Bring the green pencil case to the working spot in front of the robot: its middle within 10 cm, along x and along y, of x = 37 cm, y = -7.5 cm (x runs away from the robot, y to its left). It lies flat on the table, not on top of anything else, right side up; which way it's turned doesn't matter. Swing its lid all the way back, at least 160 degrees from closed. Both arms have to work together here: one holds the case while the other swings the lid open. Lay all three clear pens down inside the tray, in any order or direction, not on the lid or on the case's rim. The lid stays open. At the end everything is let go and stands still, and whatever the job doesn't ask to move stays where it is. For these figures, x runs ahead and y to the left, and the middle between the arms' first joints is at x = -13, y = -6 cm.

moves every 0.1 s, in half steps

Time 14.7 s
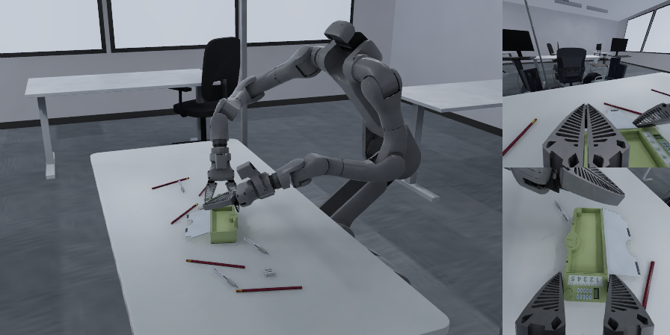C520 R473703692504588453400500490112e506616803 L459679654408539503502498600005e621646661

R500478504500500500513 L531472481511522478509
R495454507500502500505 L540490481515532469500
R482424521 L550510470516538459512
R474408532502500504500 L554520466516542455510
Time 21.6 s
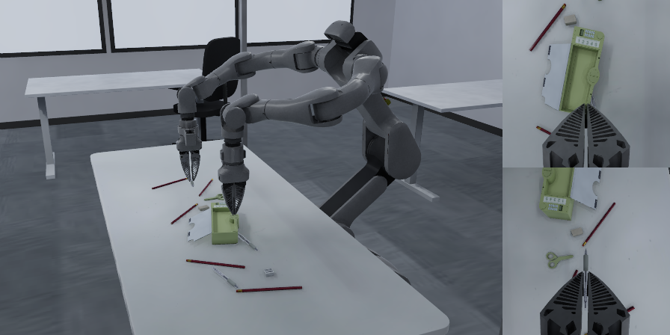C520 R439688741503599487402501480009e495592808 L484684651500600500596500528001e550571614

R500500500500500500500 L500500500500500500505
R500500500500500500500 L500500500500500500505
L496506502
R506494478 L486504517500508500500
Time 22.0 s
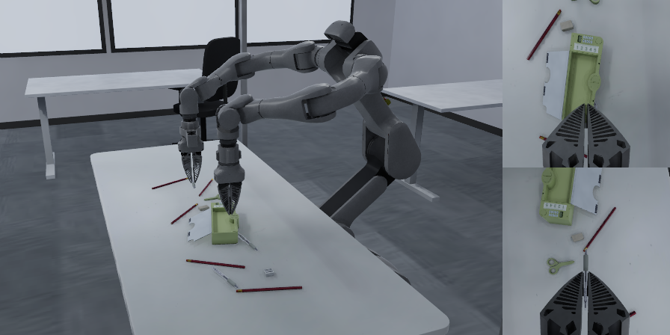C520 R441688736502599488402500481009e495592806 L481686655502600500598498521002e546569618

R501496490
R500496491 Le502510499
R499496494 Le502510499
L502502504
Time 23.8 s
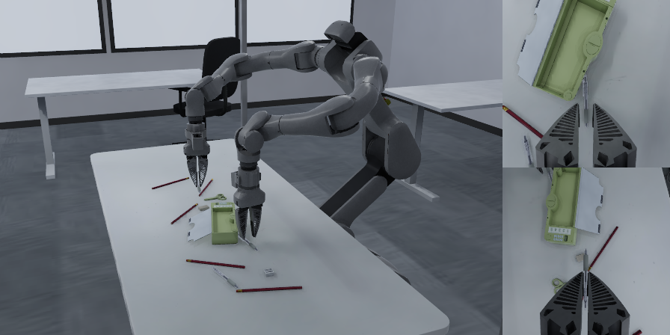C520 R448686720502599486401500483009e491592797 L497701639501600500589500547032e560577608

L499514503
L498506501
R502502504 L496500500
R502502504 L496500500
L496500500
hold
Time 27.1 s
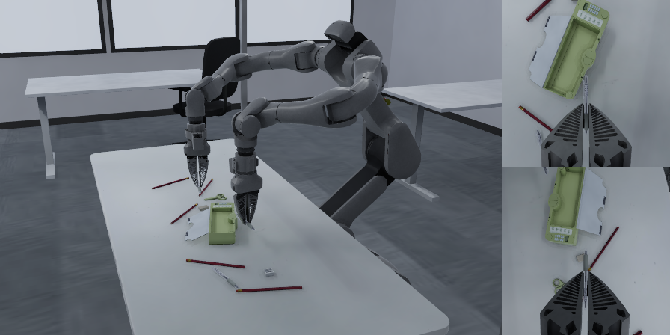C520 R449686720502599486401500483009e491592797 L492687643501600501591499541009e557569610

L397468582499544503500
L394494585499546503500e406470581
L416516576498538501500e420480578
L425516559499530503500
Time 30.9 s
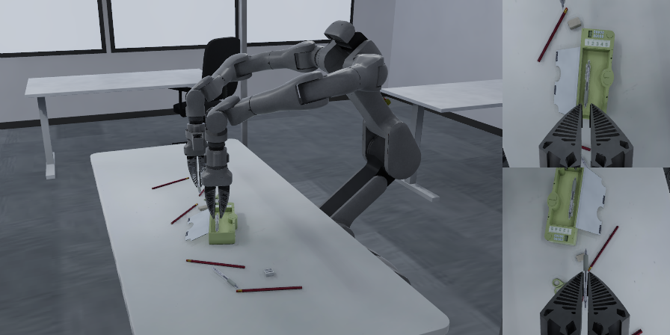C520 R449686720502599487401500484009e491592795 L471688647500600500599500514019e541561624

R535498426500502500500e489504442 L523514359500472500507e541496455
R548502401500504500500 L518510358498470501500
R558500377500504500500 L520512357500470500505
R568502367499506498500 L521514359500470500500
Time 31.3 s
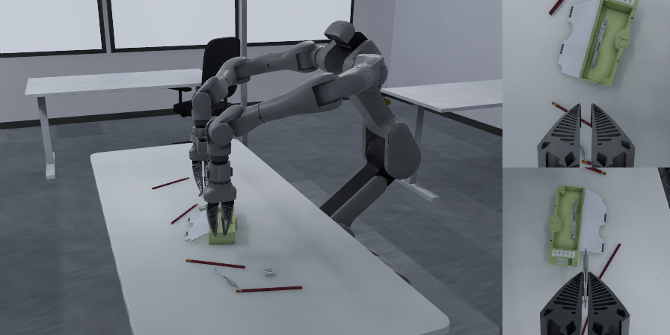C520 R456685701500599487401499489009e490594781 L474690619499600500594501534025e548562616

R577502362501506497500 L526516360502470499506
R578502364501504497500 L527516362502472499504
R578502364499504498500 L525518367502474499505
R567498368500504500500 L521522377500474500500
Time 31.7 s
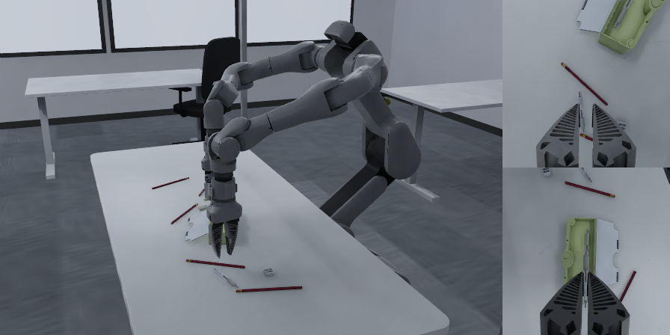C520 R470687677502599487400501494009e493596758 L478692591499600500586501551031e550566614

R542502390 L515540419500482500500
R540514410498500501500 L510558460502490499500
R532520442 L504550491
R523518462 L501536502
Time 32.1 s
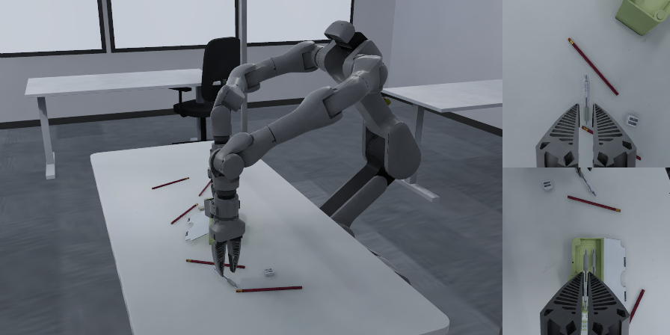C520 R475689663501599487400501496009e499595744 L481701582500600500582500557031e547572617

R511510478e506492485 L498516508
R508504486e501490493 L497506506
R501494486 L496502505
R504496486 L497502506
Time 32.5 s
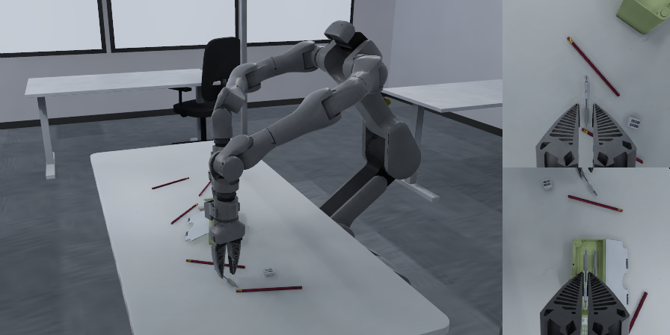C520 R476691663501599488400501496009e499594742 L480702582500600500582500557031e546574618

R505496488 L498502505
R505496488 L497502504
R504498491
R503498494
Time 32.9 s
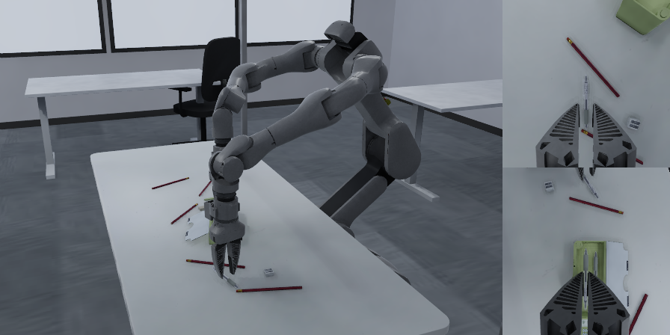C520 R477690661501599487400500495009e500594742 L480702583500600500582500557031e546574618

hold
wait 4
R501522502500502500500
R501542502
R505544504 L498516501
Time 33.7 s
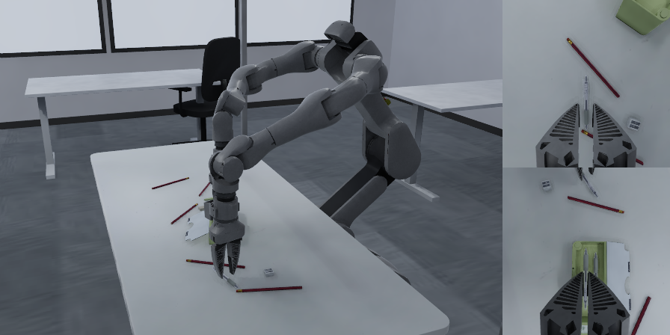C520 R476694661501599486400500496009e501596742 L480702583500600500582500557031e546574618

R503532505 L499534503
R502518504 L500528504499498498493
R502510504e496496502 L502512504499498498493
R500506504e495494503
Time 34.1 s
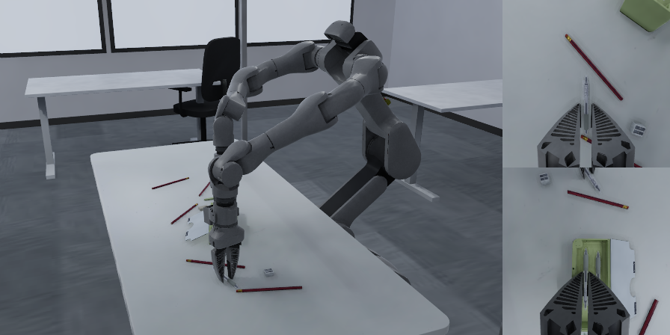C520 R477697661501599487400501496009e501597742 L480706583500600500582500558024e544577621

hold
hold
hold
R499502503501502502508 L500500500500500500482
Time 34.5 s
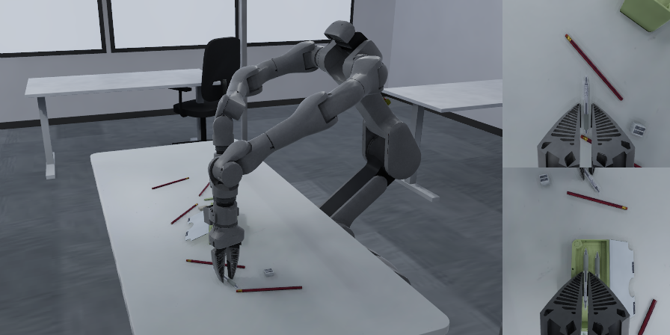C520 R476697661500599487400500496009e501597742 L480706583500600500582500558018e544577621

R499502503501502502508 L500500500500500500482
R506502503500500500506 L500500500500500500495
R507502501
R500502504
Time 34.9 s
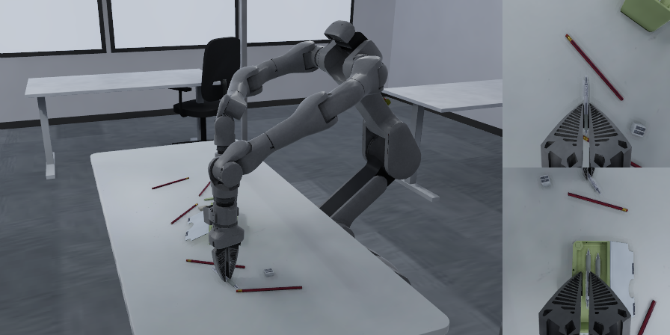C520 R477697660500599486400499495014e501597742 L480706583500600500582500558009e544577621

R495502507
R497502506
hold
hold
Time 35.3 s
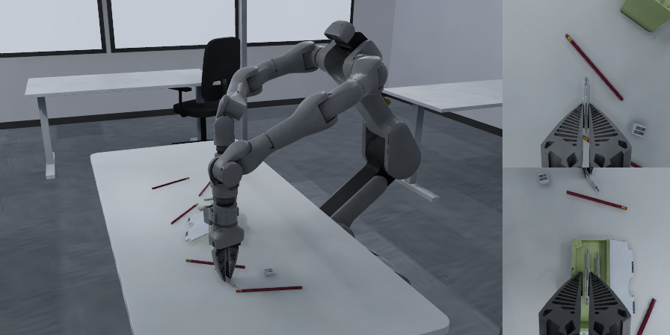C520 R477697661500599487400499496014e501597742 L480706583500600500582500558009e544576620

hold
R500476500 L502476499
R500454500 L502452499
R493438524 L500418496
R491434550 L500398496
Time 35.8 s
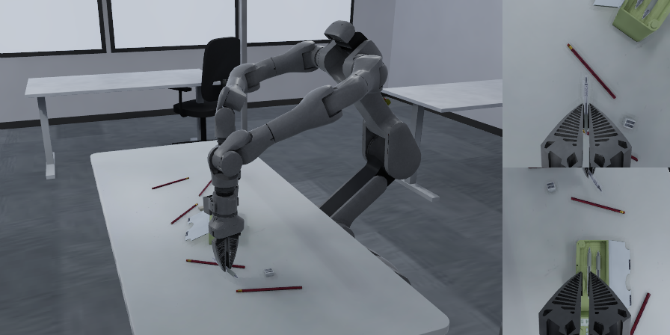C520 R479689664501599486400501496014e497594747 L480696585500600501582499557009e548570616

R488454595501500502506e439452597 L496402530498508501500
R479466623502500504506 L493418563498516501500
R473468634499502503507 L490456599498522501500
R482468638499502503505 L489488613498524501500
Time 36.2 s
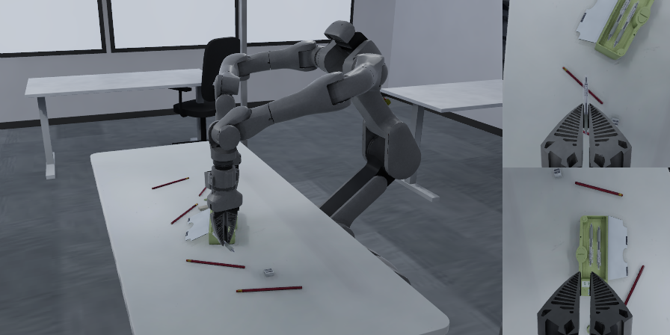C520 R479683687502599487400501495022e488587769 L478684600500600501588500547009e553560613

R485468638499502503507 L491504621500526500500
R485468638499502503505 L489506622500528500500
R488472632501502502506e510450634 L489506625498528501500
R489474625e521446625 L488504628498528501500
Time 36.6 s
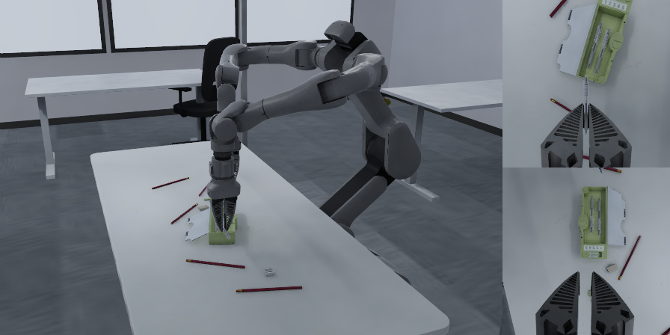C520 R479679714502599488400501495029e488581794 L476685625500600501595500530009e550558615

R487470589 L488504628497528499500e459490538
R484480570 L485502627498528501500e454492546
R490496544 L487504621500526500500
R492504523e513472532 L489508613500524500500
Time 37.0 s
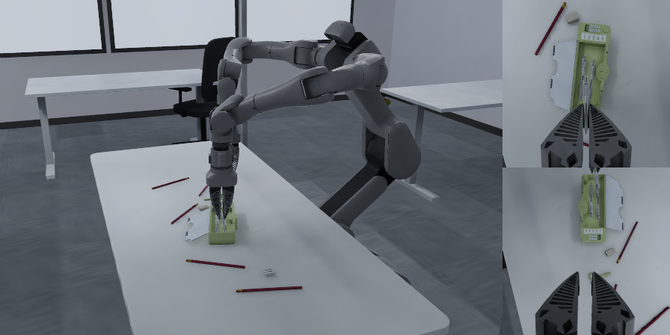C520 R478677728501599488400501496030e492576808 L474686649500600500599500513009e542558623

R494504506e505468513 L493516591500520500500
R486488492 L496522571500516500500
R488490491 L495518541498508501500
R496496493 L495512523498504501500
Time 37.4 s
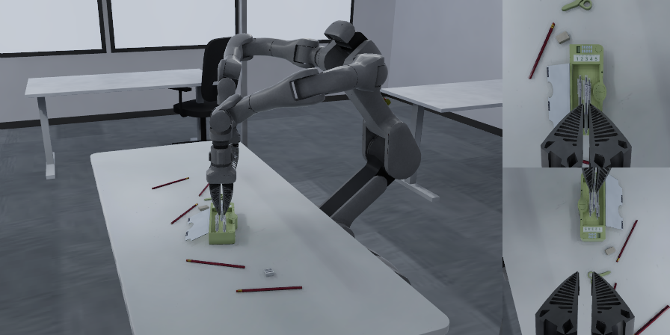C520 R477677728501599488400500496030e492573809 L473689662500600501600500504009e537560628

R497498495e500476500 L497506506
R497498495e500476500
R489490488 L495500496
R497498495 L495500496
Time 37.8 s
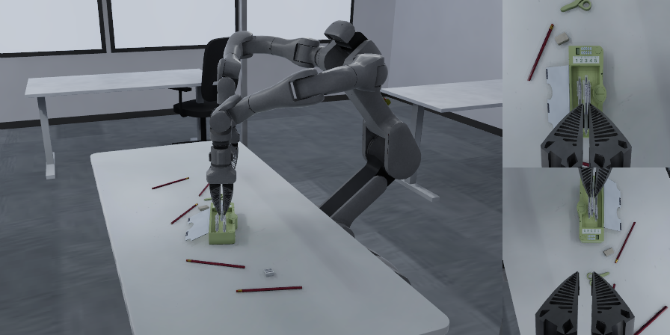C520 R476676727500599487400500496030e492570809 L473690663500600501600500503009e537560629

R504504503 L495500496
R502504504
hold
hold
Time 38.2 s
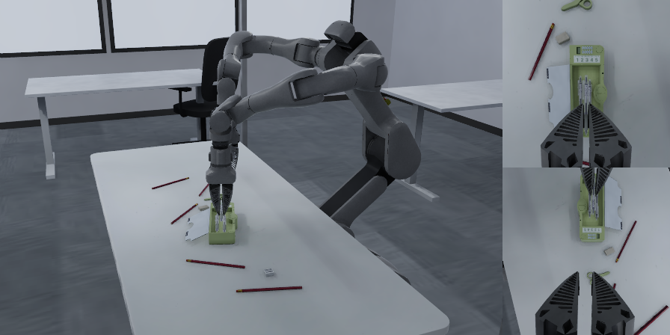C520 R477677728500599487400500496030e492570809 L473690662500600500600500503009e537560629

hold
hold
hold
L498518496
L499538494
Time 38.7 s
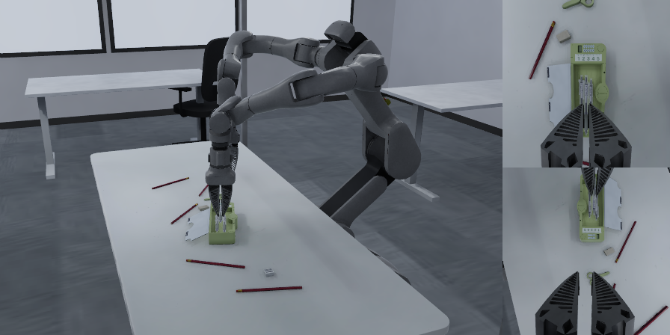C520 R477677728500599487400500496030e492570809 L472692662499600500600501504009e536561629

L502536499
L505526502
L503512501
L503506501
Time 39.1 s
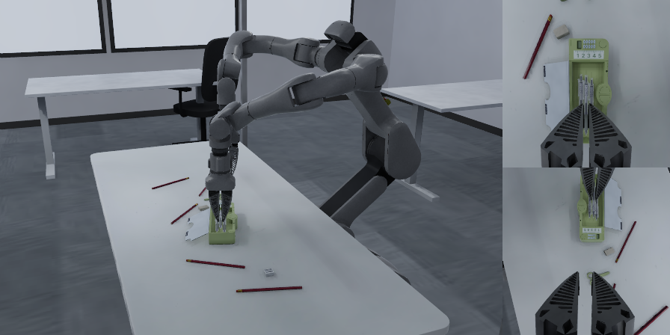C520 R477677728500599487400500496030e492570809 L472696661499600500600501504009e536564630

L503502501499500498507
L503502501499500498507
L504502500502500499506
L506502499
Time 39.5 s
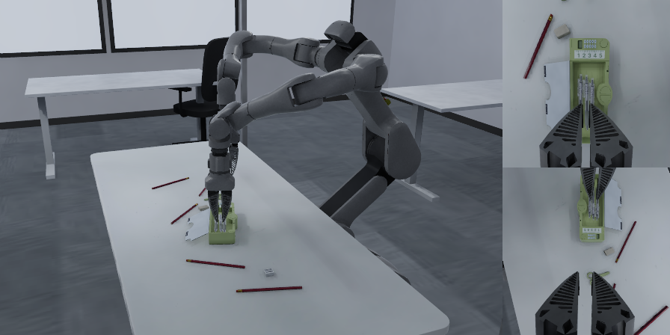C520 R477677728500599487400500496030e492570809 L472696661499600500600501504015e536564630

L504502500
L502502504
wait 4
L500478500
L500456500
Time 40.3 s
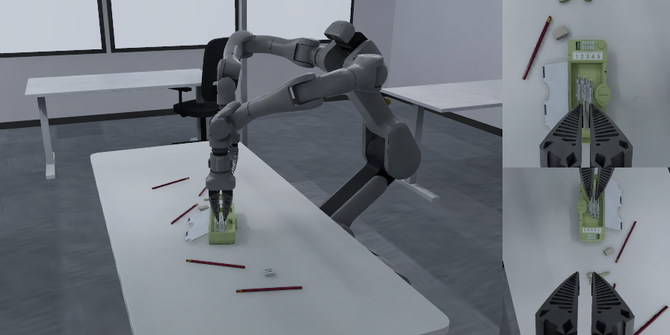C520 R477677728500599487400500496030e492570809 L473694662500600501600500504015e536563629

L505432479498500501506
L509422458498500501506
L514430433498500501511
L518442417499498503508
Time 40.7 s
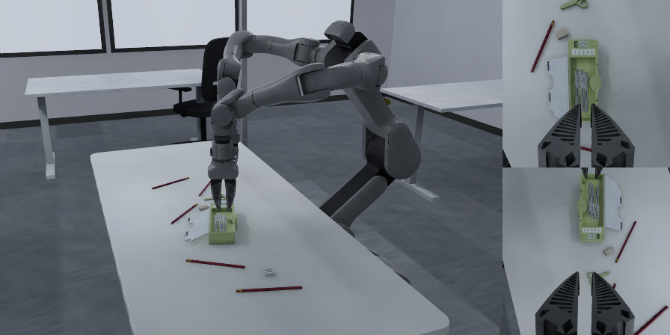C520 R477677728500599487400500496030e492570809 L476682653501600500600499503025e542554624

L517456422499498503509
L515466435501500502506e537464473
L509484458500500500505e519472489
L496490477
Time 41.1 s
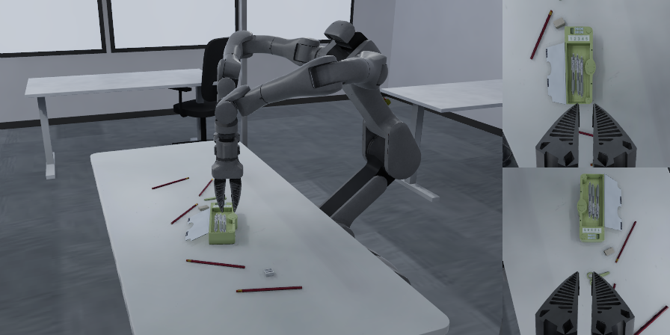C520 R477677728500599487400500496030e492570809 L480677643501600500600499503032e548549618

L494496489
L496498493
L495496496
L495496496
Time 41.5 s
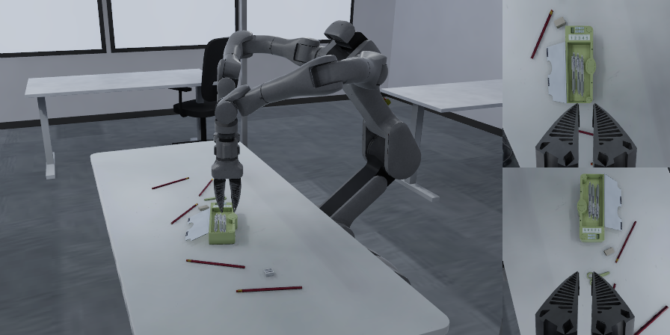C520 R477677728500599487400500496030e492570809 L479677642501600500600499503032e548549618

L496498497
hold
hold
hold
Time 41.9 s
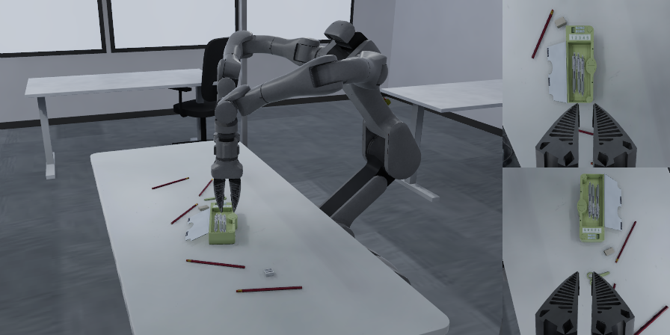C520 R477677728500599487400500496030e492570809 L479677642501600500600499504032e549549618

hold
hold
hold
hold
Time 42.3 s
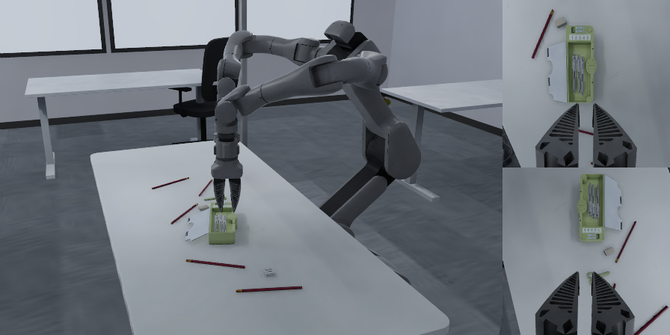C520 R477677728500599487400500496030e492570809 L479677642501600500600499504032e549549618

hold
hold
hold
hold
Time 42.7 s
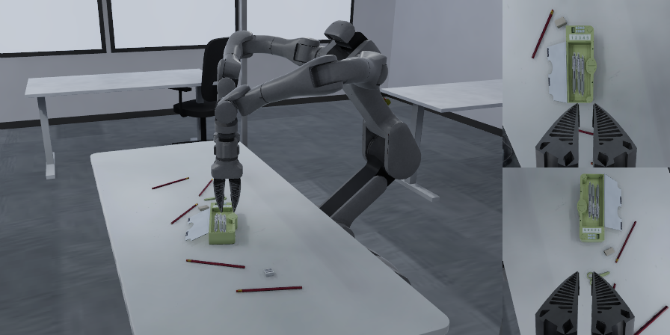C520 R477677728500599487400500496030e492570809 L479677642501600500600499504032e549549618

done
